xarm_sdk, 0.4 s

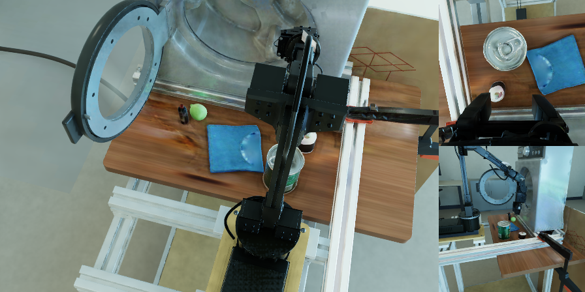R 232 9 140, -14 -6 -99, 6 100 -7, 50. Camera -293 1 861, 50 13 -86, 27 -96 1
arm.set_servo_cartesian([231.7, 9.2, 140.3, -176.1, -7.6, 176.1])
arm.set_gripper_position(850)

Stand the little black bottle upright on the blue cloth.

arm.set_servo_cartesian([227.7, 41.3, 130.7, -175.4, -7.6, 169.7])
